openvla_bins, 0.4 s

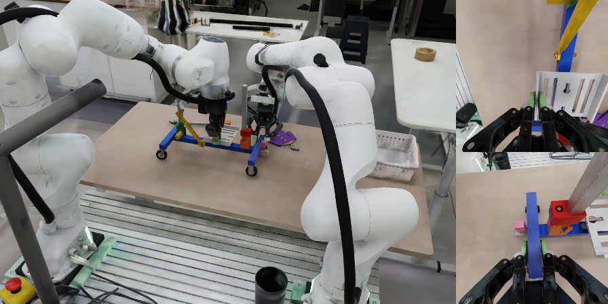R 112 -28 1427, -22 96 -17, -96 -17 24, 23. L -39 -42 1364, 0 83 56, 31 -53 79, 4. Camera 829, 0 -83 -55

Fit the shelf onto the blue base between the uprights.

128 128 128 128 128 128 1 128 131 130 128 128 128 1
